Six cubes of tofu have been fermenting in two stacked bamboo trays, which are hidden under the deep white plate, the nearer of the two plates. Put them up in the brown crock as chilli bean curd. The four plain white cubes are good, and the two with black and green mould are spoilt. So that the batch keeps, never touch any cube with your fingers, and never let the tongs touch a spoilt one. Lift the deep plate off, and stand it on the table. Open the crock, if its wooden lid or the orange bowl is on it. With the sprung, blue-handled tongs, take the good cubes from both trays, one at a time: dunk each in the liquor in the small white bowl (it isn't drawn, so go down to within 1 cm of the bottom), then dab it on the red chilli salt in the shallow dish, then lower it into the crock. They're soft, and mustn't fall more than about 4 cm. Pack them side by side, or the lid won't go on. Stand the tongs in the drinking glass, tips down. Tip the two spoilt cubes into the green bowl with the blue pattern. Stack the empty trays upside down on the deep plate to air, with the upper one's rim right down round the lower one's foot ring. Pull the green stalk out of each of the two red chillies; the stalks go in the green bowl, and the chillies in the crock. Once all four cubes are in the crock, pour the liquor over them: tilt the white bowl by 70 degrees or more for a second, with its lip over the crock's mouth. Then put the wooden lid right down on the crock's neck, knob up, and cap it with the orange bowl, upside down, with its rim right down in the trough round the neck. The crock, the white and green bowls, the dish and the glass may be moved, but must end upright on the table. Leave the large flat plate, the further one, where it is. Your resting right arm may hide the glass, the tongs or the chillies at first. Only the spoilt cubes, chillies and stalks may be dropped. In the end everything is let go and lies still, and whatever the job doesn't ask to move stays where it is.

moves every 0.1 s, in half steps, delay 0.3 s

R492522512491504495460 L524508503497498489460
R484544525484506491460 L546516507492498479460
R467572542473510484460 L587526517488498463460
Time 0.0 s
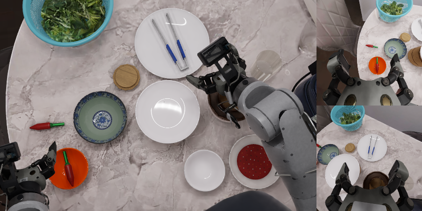C578 R529736326451557567581501558122e597733223 L422732269473558577595503532121e471729156

R459592555464516479467 L609532519485496452460
R449598562461516478479 L624536524483496445460
R448596564461516478491 L622534523482496447472e524500545
R454588559464514479500 L622534523482496447488e515498534
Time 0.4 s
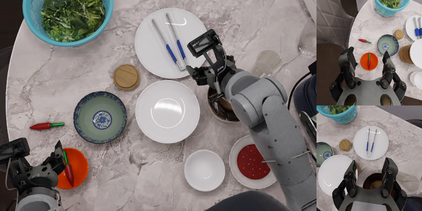C578 R526748332462571560585502552074e590733232 L433738270483569571593487535071e474730161

R457580554466512480500 L621538521482498447500
R468556537475508486500 L621538521482498447500
R476532524486506492500 L621538521482496447500e496500515
R488514513495504496500 L608536517482498453500
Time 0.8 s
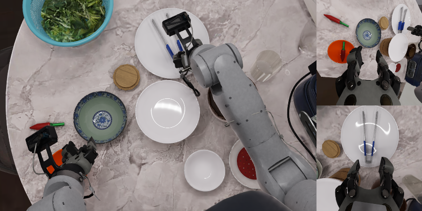C578 R519766342478587544590501543059e575729249 L455745273506579562582461542037e480730169

R494502505 L598534514483498458500
R498498501 L572522511488498469500e502500509
L546514507494498479500e480502498
L516508503498500493500
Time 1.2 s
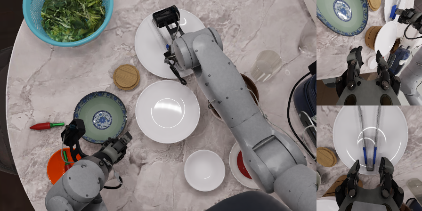C578 R515775347487593533592500538059e566721259 L481754277536578551560438551037e482729174

L506504500
hold
hold
R497522510496498499500 L505506506
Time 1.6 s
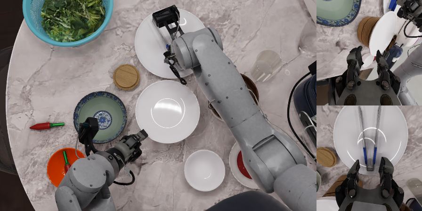C578 R515775347487593533592500538059e566721260 L489756278546575548551434555037e482729174

R493546517490498497500 L509514511
R494552515492500498500 L519526520e480500505
R494540513 L526534526e475500507
R496522505498500499460 L518532518
R498508499498500499460 L514520510
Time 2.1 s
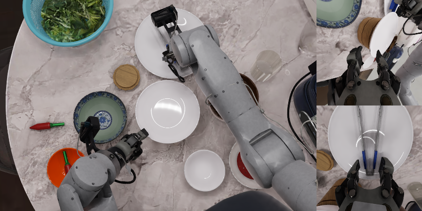C578 R514781350488594530592499539059e564719262 L490758280546575549551433555037e482729175

R498500501499500502469 L508506507500500500464
R498500499499500502487 L505500504500500500464e487500500
R500500500499500502491 L501498502500500500476e485500500
R500500500500500500491 L500502500499500502495
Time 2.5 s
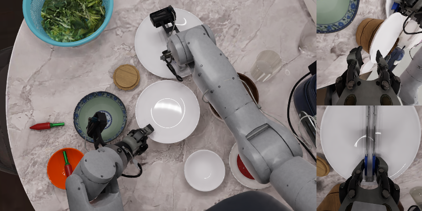C578 R514785351488595530592499539030e562717264 L493763283545575548551434555037e480729176

R500500500500500500491 L499504498
L501504498
L501504498
L501504498
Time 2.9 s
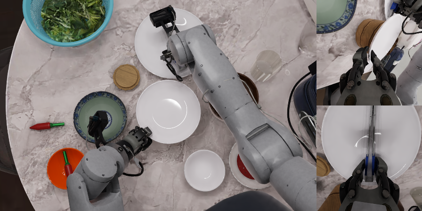C578 R513784351488595530592500539026e562717264 L494763284545575549551433555005e478729176

L501504498
L501504498
L501504498
L501504498
L501504498
L501504498
L501504498
L501486498504500495496
L501470498509500490496
L493446490517500486497
L489432482520500483497e482504463
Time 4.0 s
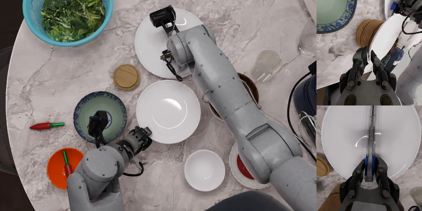C578 R513784351488595530592500539026e562717264 L494763284546574549551433554004e478729175

L464456446514498489497e465502434
L443490410
L434506391
L438502392e464482394
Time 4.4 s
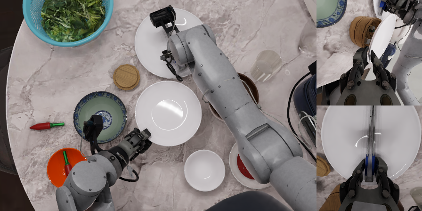C578 R513784351488595530592500539026e562717264 L493754280553565555544424547004e477730169

L438514399e462474395
L441530402
L450556415
L457574427e490470435
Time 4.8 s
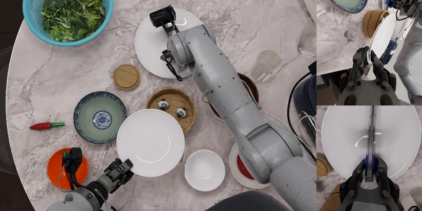C578 R513784351488595530592500539026e562717264 L480755260553564556544423546004e471728150

L464594439e487476452
L468602445
L484586468
L495566490
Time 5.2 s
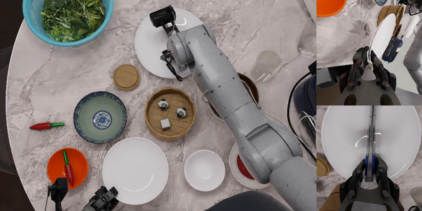C578 R513784351488595530592500539026e562717264 L471767243552564556545423546004e469722135

L500532506
L502510509
L500500508
L500500506
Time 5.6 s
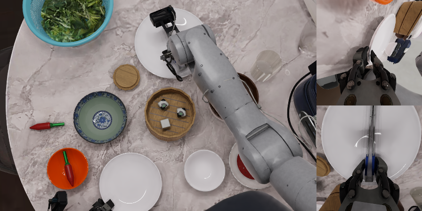C578 R513784351488595530592500539026e562717264 L468784237552565556544424547004e469721133

L501498504
L501498504
L501498504
L501498504
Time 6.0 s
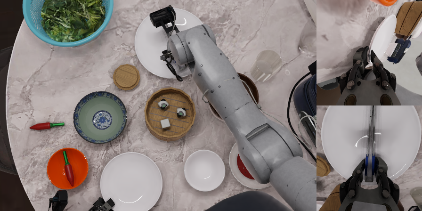C578 R513784351488595530592500539026e562717264 L468784238552564556544423547004e469721134

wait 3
R500474500 L499500502501500498514
R501448498 L499500502501500498513
R490412483500502515490 L487482486500500500511
R480394461498504529490 L475464472
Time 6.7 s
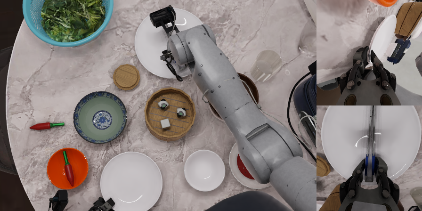C578 R513784351488595529592500539026e562717264 L468784238552564556544423547004e469721134

R474388445496508541490 L488436505511504484529
R471392435497508545490 L514416546522506467528
R469396428496508549490 L525404578528506460519
R467400426494510550490 L532406584529506458500e471520556
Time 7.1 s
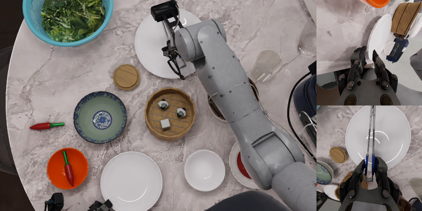C578 R510766345476593528592513537026e565721260 L466779236555561557542421545021e468721133

R476402426495508546490 L536404590531508457500e468518561
R474402426497508547490 L538408584531510459500
R472402423496508549490 L537406586531508457500
R467400422493508552490e509522432 L539404588529508456500
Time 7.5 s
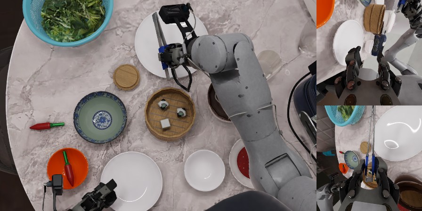C578 R503744331446580527584546530026e570727250 L473760251571531563518405527044e465724142

R466410423493508552490e512518429 L539402588529508456500e489510586
R474426426495508546490 L539400588531508457500e488504590
R479452442494506534490 L537414580528508460500
R486470461495504524490e511506455 L536416575526508462500
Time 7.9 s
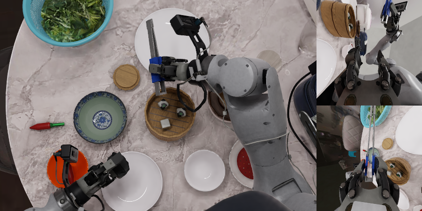C578 R497725318425560528566571524026e572731240 L480743265578499562492401508044e465728157

R493488481499502512490e529506488 L526440555519506472500e501492567
R500502492 L515460536511502482500e486492542
L506490514504502495500
L501498504
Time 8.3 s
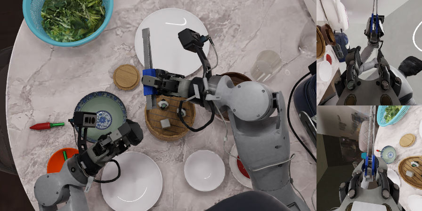C578 R492713307413539530546587519026e572733227 L488723283575461553461409488044e466728176

hold
hold
hold
hold
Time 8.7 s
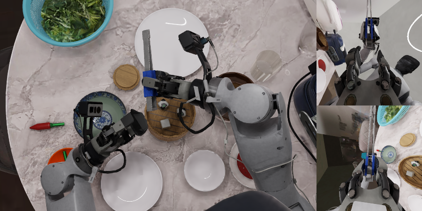C578 R492714306413539530546587519026e574734227 L490720286574455551457411485044e464727181

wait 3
L508494507
L519490512502502501500
L538480521503506503500
L547474530505508504500e486488533
L538476526505508504500e481488530
L527488514503506503500
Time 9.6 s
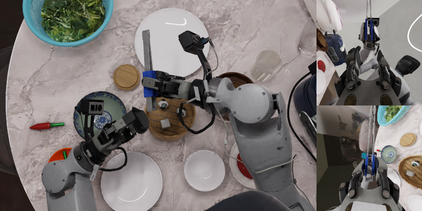C578 R492714306413539530546587519026e574734227 L492718288574456550457411485044e464727182

L510494507500502500466
L505498504500500500466
L502498501500500500477
L502498501500500500484
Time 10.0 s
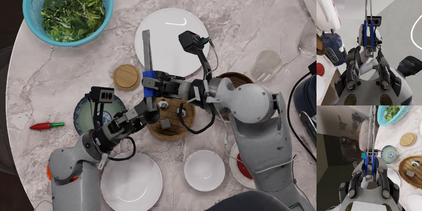C578 R492714306413539530546587519026e574734227 L498715292577456546458411484039e462726187

L502498501500500500484
L502498501500500500484
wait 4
R498502499498500499535
R498502499498500499535
R500502500500500500526
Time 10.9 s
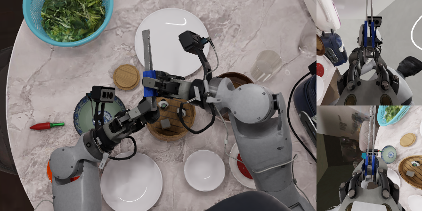C578 R492713306413539530546587519026e574734227 L498715292577456546458411484027e462726187

R501498502500500500508
hold
hold
hold
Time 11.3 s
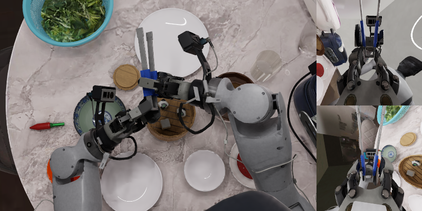C578 R492714306413540530546587519059e574734227 L499714292577456546458411484027e462726187

R523490492
R544480484
R552478478517490492500 L487508494496502501490
R547480474534480485500e597500532 L475514486489504501490
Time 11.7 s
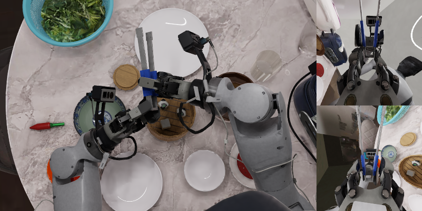C578 R493713306413540529546587519060e575734227 L498714292577456546458411484027e462726187

R521492477553466476500e613492562 L468514489468514503490e442492477
R499510481568454468500 L476508491449524504490e429484479
R485514481571450464500 L481502492443528508490
R484510483568450466500e572460590 L483498493443528508490
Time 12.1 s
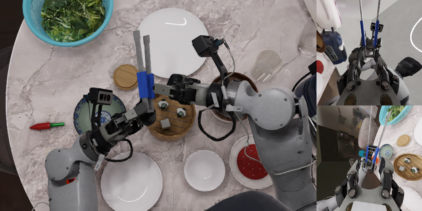C578 R500709302412539528547583531060e584734229 L496715291578457546458410488027e461725186

R484508483568450466500e568450595 L478498496444528507490
R487510488573452465500 L478498496444528507490
R485510487572452467500 L478498496444526507490
R484510485570450468500 L476498497444526507490
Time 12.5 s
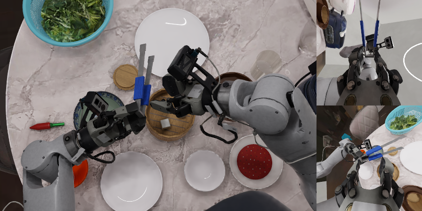C578 R498710297414547519542545579060e600729244 L492717289587478544461414533027e448722183

R486530485565454469500e527450558 L478498498448526506490
R485552487560458472500e528460541 L479498500452522507490e440426547
R493554490542470479500 L485502500465516506490e440426535
R496542491523482486500 L488510499477510508490
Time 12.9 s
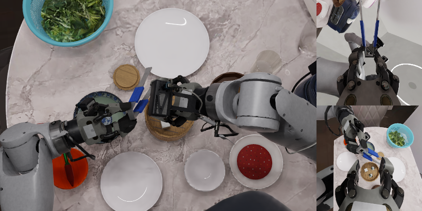C578 R495713294421559517510484598060e607720259 L487717287596498529476439576027e437713191

R499520496510492493500 L495510496488506505490
R499508498 L497506497
hold
hold
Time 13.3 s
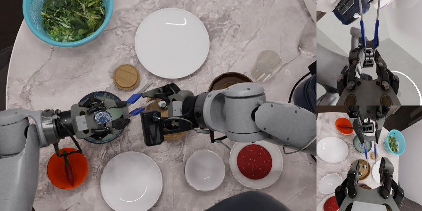C578 R493721292425563519489459591060e610716264 L485716287598505519485456589027e429702197

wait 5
R484512504499498502500
R471522506
R455536510499496504500
R445542511500494506500
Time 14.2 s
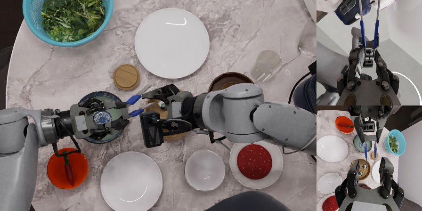C578 R493722292425564519487458590060e610716264 L484717287598506518487458590027e428701198

R458538509
R472524502
R485508500499498502480
R494502498499498502480
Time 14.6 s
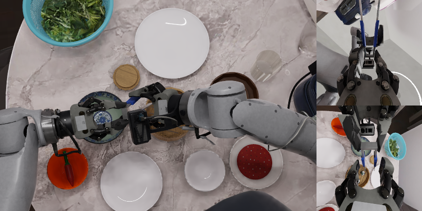C578 R484729295423562518486457589060e605718263 L484717287598506518487458590027e428701198

R500500500500500500486
hold
hold
hold
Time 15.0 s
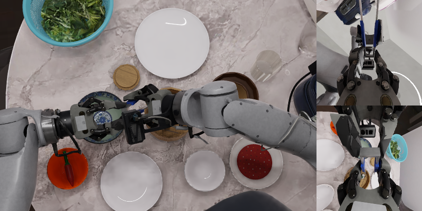C578 R482731295423561517485457589043e603719263 L484717287598507518487458590027e428701198

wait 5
L502500501500500500520
L502500501500500500520
L500498500500500500517
hold
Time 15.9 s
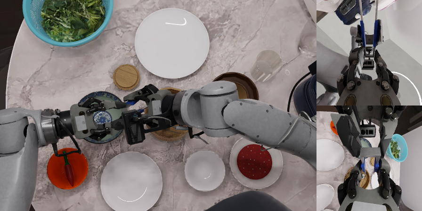C578 R482731295423561517485457589042e603719263 L484717287598507518487458590027e428701198

hold
hold
hold
L476498495
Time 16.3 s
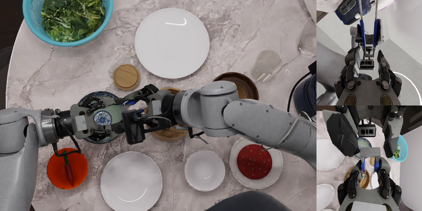C578 R482731295423561517485457589042e603719263 L484717287598507518487458590046e428700198

L452498492
R516494496493500504500 L445530488513500518500
R534486491487498509500 L453560484525502536500
R550500487469494520500 L478588481536506554500e467472476
R555518483450488529500 L501602482545508567500e469482464
R562534489446490528500 L511584482546510570500
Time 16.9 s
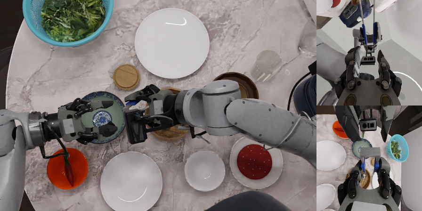C578 R483730294421560514486460591042e605719262 L476720285597513518491450586046e424697196

R559534492448492527500 L511560484549510568500
R542528491463494518500 L505534489551510569500
R528522498476498510500 L505518489549510568500
R511508497490498505500e518482509 L504510493549510568500
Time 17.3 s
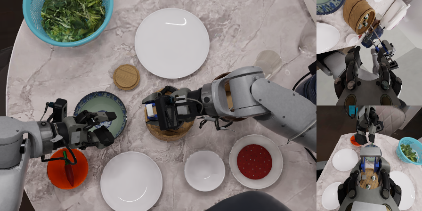C578 R493730289410542490483488598042e617717257 L474738284583550525524428566046e419694189

R504506499e516478517 L507510492548510570500
R504506499 L509512490548510570500
L511510491549512568500e501510475
L512512489549512568500e505516483
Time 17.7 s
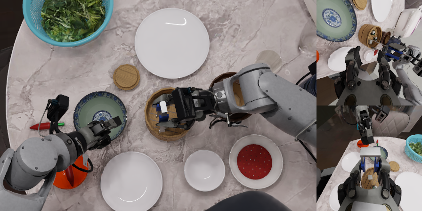C578 R497733289407532482482501598042e621715255 L472742284551573545564433537046e414691181

L512514489547510568500
Re510482515 L512516487542510562500
Re511480518 L515514490538510555500
L512510493526508539500
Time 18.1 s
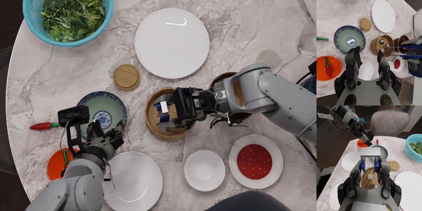C578 R497733289407533482482501598042e622714256 L471742285520571568591461515046e414691177

L512510493514506523500e513520500
L504504499507502510500e510518495
L503508497
hold
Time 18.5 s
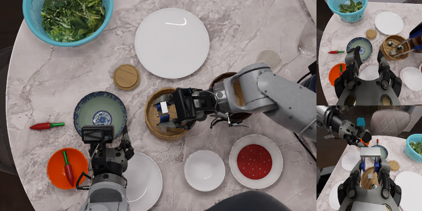C578 R498734289407533482481501598042e623712258 L472743284498552585600498504046e415693178

hold
hold
hold
hold
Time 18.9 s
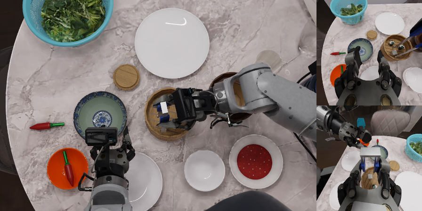C578 R497734289407533482481501598042e623711258 L473744283497551586600501503046e416695178

R500510500501500496500
R501520502504502495500
R501536502
R502544499
R502540494e500498500
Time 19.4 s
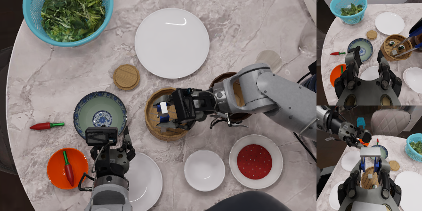C578 R497735289408534483482500598042e623711258 L473744283497551586600501503046e416695178

R501526496e502492507
R502514501502500499481
R501504502502500499481
R500502500501500498486
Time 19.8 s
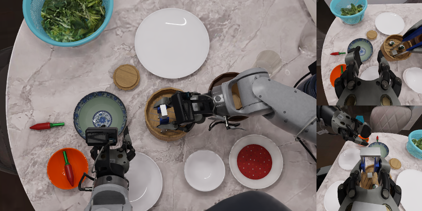C578 R498741289408535483482500598042e623712257 L473744283497551586600501503046e416695178

R501502498501500498488
R501502498500500500488
R501502498500500500488
hold
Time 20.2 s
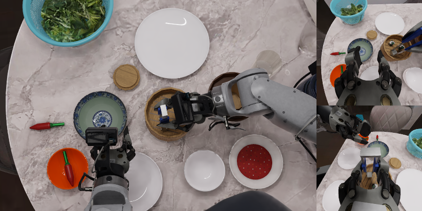C578 R498742289408535484483499598035e623711258 L473744283497551586600501503046e416695178

hold
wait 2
R500474500 L513510512500500500476
R500448500 L528520525500500500476
R515414490503512505490 L554538543500502500484
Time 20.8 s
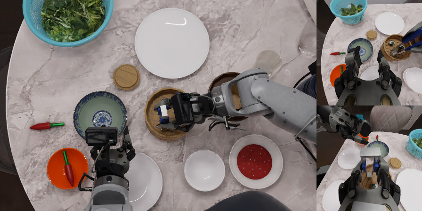C578 R498742289408535484483499598035e624711258 L473744283497551586600501503046e417696178

R532398476504524507490 L569552558
R562448439505538512490 L571552556e574564547
R580500419504552514490 L562546551e574560532
R595548396499554512490 L540536533
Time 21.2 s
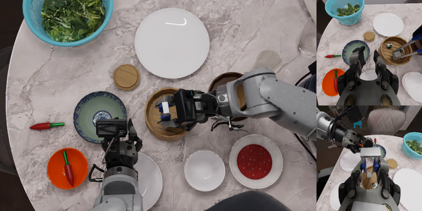C578 R499730288406534491490499599035e629706257 L480749290497550587600501503023e422701185

R598552391500560515490 L525522522
R604560387497564516490 L510508509
R601562382493562517490 L505502504e514516489
R563574418485544502490 Le513518483
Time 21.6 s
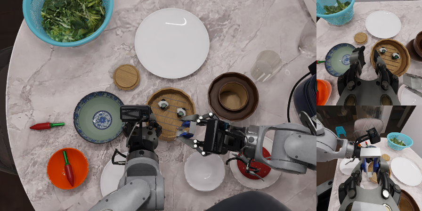C578 R513728279406522528527494596035e646692244 L490757299497550586600501503023e434710192

R528584460482530491490 L501504498
R496576499484516483490e476546447
R479576515481506478490
R479546521487502486490 Le512514487
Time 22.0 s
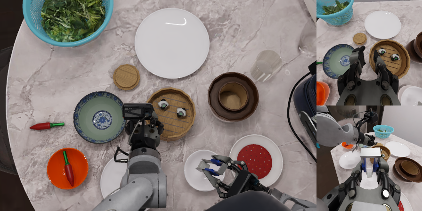C578 R529740262421518559560498580035e650692224 L491757300497550586600501503023e437713191

R485526514494500492490 Le513518483
R492512506
R495502503
R506470495507500510490
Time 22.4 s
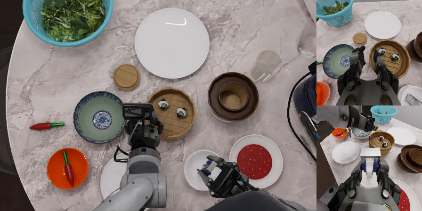C578 R527753263427534560563499578035e646699218 L491757300497550587600502502023e437713190

R514444487513500518490
R540426483516504523490
R559414484517506526490 Le515516484
R593450502508512509490 Le518518482
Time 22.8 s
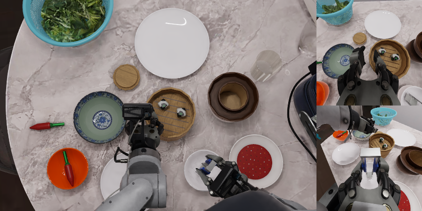C578 R527750263426530560563499578035e647698219 L491757300497550586600501503023e438715189

R619488520496518493490
R626518526489520486490e525398528
R622532525489518488490e515414506
R594556527486516485490
